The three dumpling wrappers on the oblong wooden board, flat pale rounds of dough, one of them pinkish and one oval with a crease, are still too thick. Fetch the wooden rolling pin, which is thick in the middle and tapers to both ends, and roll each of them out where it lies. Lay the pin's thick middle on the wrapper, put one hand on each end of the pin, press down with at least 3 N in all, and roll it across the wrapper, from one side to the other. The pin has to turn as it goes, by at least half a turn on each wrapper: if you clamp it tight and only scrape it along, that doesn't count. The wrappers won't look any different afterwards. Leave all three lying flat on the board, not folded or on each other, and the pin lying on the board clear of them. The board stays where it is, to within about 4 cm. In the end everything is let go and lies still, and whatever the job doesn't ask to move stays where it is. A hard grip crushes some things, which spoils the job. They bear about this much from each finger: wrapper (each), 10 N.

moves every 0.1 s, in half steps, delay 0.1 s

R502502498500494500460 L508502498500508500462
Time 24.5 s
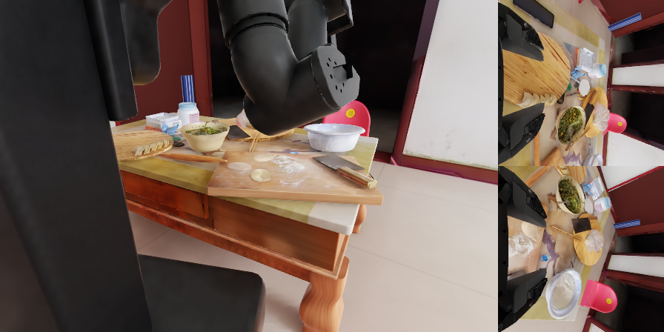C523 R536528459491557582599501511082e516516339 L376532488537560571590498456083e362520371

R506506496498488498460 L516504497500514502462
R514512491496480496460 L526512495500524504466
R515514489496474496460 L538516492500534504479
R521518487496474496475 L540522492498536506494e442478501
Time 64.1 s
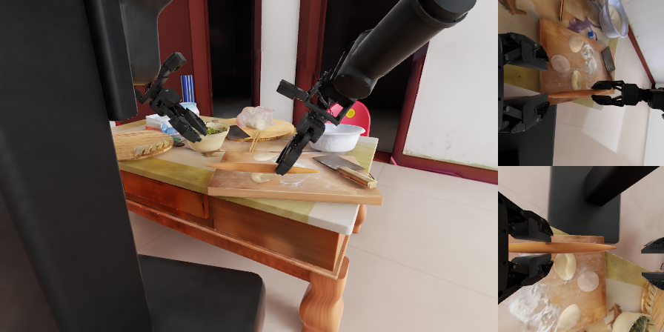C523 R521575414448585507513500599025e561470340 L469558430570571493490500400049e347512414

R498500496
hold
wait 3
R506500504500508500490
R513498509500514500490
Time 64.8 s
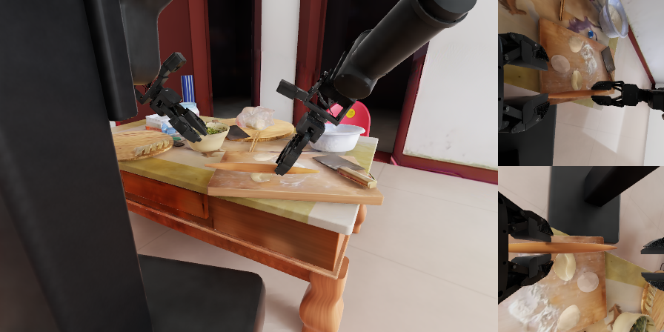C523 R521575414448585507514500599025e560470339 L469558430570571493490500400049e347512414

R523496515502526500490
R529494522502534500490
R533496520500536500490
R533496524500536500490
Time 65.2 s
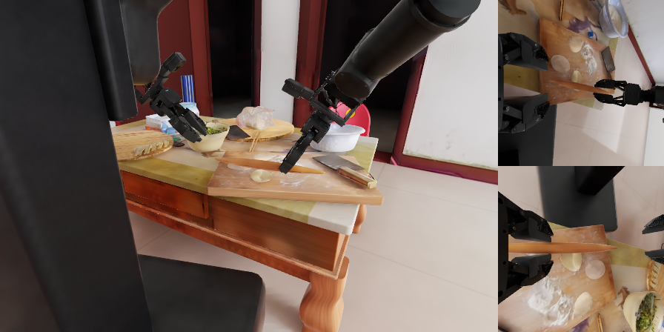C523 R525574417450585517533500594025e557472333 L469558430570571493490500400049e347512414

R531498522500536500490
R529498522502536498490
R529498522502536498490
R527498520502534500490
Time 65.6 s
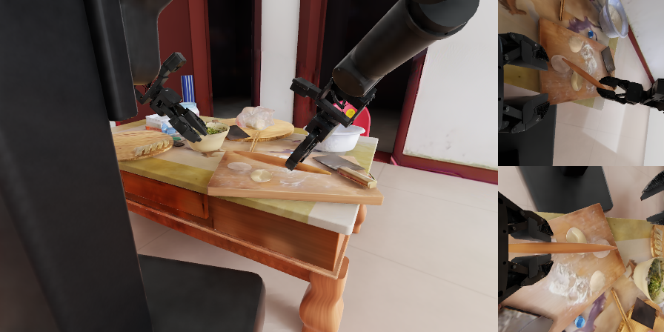C523 R532574421457585530557500582025e552475328 L469558430570571493490500400049e347512414

R529500520502534500490
R529500522502536500490
R525502521500536500490
R523502521502536500490
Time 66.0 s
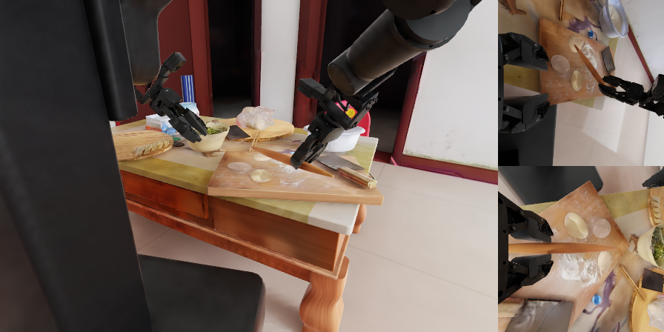C523 R538575424466585540576501565025e547480324 L469558430570571493490500400049e347512414

R521504521502536500490
R519508519502536500490
R517510517502534500490
R513512513500534500490
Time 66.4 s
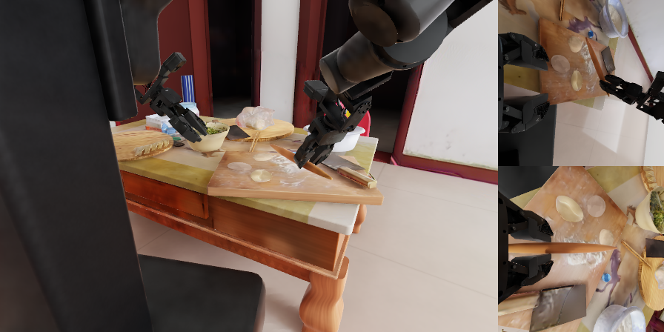C523 R543577427478585548591500542025e541486322 L469558430570571493490500400049e347512414

R511516513500524500490
R507516514502512500490
R509516510502508500490
R508512504
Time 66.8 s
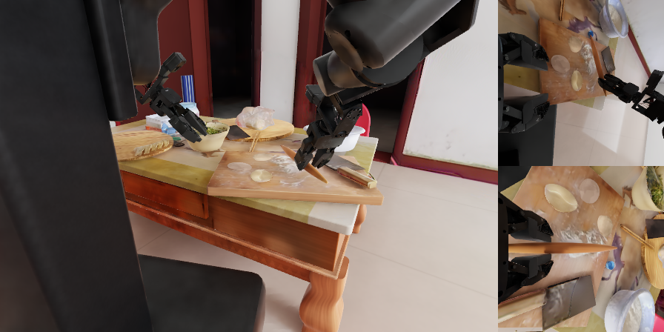C523 R545580429485585551596500528025e537491322 L469558430570571493490500400049e347512414

R506510504
R504512504
R502514502
R504514502
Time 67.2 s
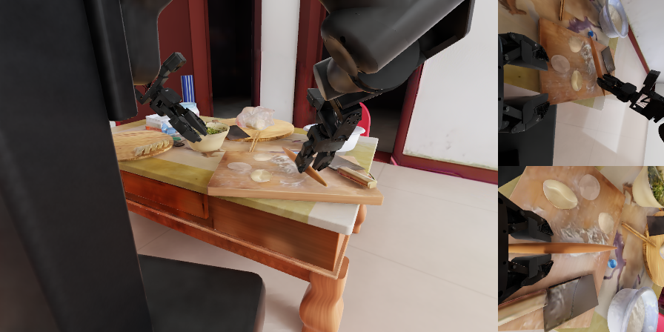C523 R545582429485585551596500527025e536493323 L469558430570571493490500400049e347512414

R504512504
R504508504
R502504502
hold
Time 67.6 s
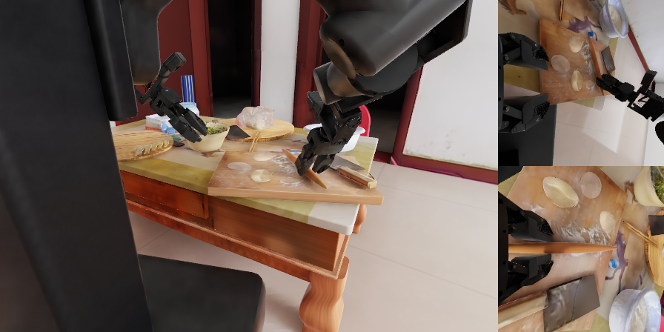C523 R545584430485584551596500527025e536493324 L469558430570571493490500400049e347512414

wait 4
R502502500498500500516
R502502500498502500516
R502502500500500500514
R498500500500500500507
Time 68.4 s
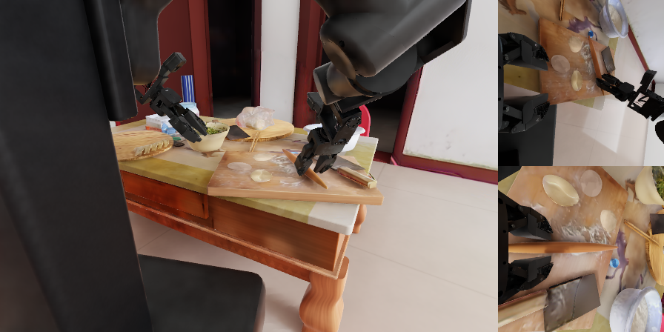C523 R546584430486585551596500526036e536494324 L469558430570571493490500400049e347512414

R498500498
hold
hold
hold
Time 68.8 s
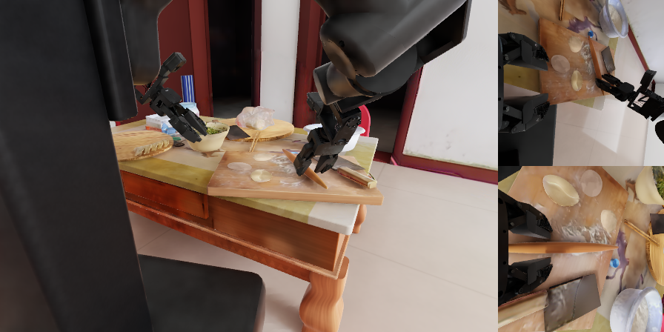C523 R546584430486585551597500526040e536493324 L469558430570571493490500400049e347512414

R500476500
R502456498
R505424488502500500509
R507402478500500500509
R512400473500500498507
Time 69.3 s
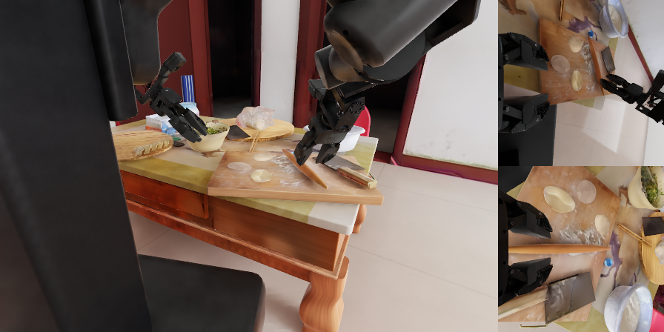C523 R546573428485585551597501526044e536490321 L469558430570571493490500400049e347512414

R514406473
R509448481
R506484494
hold
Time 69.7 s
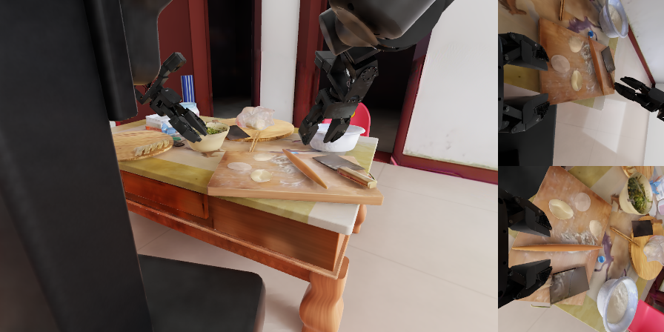C523 R548559424486585551597500526048e535484316 L469558430570571493490500400049e347512414

hold
hold
hold
hold
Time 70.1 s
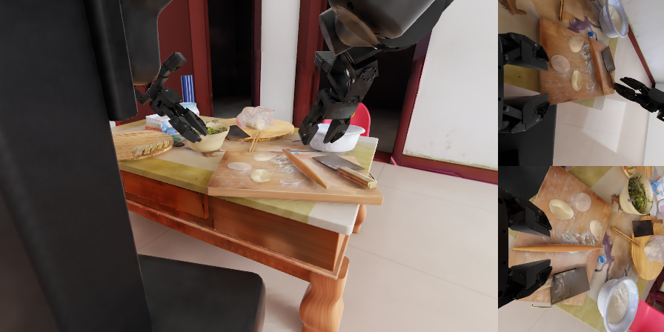C523 R547559424486585551597500526048e535484316 L469558430570571493490500400049e347512414

hold
hold
hold
hold
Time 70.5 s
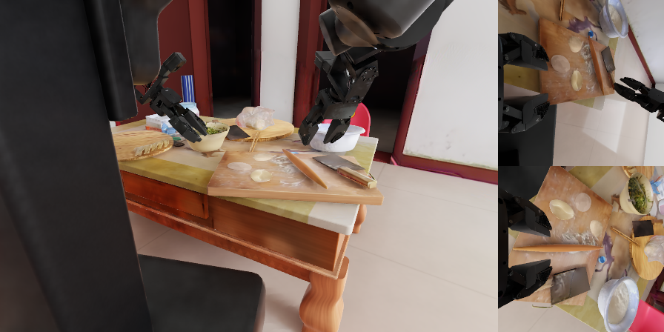C523 R547559424486585551597500526048e535484315 L469558430570571493490500400049e347512414

hold
hold
hold
hold
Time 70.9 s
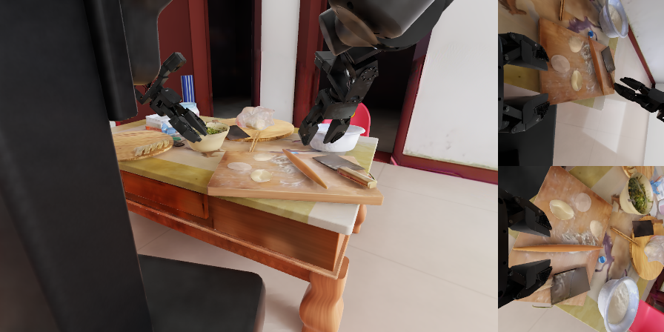C523 R547559424486585551597500526048e535484315 L469558430570571493490500400049e347512414

done
